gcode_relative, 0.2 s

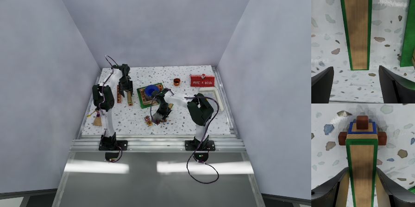R 215 -66 53, -19 9 -98, 50 87 -1, 31. L 381 227 89, 3 2 -100, 16 -99 -2, 55. Camera -208 -47 932, 51 5 -86, 1 -100 -5

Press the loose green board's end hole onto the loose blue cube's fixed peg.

T1 G91 G1 X0.1 Y0.9 Z4.0 A0.6 B0.1 C-0.1 S0.0
T2 G91 G1 X0.0 Y0.0 Z0.0 A0.0 B0.0 C0.0 S55.3
